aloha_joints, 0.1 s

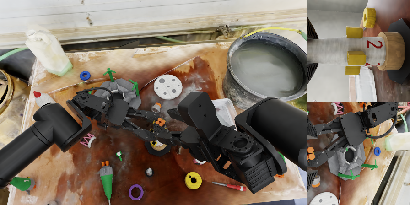R joints -54 -59 43 -149 -132 48 -67, 342 -48 256, 54 47 -70, 66 -75 1, 48. L joints -44 45 -58 -103 -139 -10 63, 351 -41 147, -36 -90 -25, 93 -37 -1, 34. Camera 155 -5 761, 44 -3 -90, -7 -100 0
[-0.772, 0.778, -1.006, -1.793, -2.424, -0.168, 1.092, 0.31, -0.941, -1.028, 0.752, -2.598, -2.303, 0.830, -1.168, 0.44]

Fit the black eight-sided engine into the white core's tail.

[-0.843, 0.678, -1.034, -1.624, -2.459, -0.096, 1.283, 0.00, -0.941, -1.028, 0.752, -2.598, -2.303, 0.830, -1.168, 0.45]
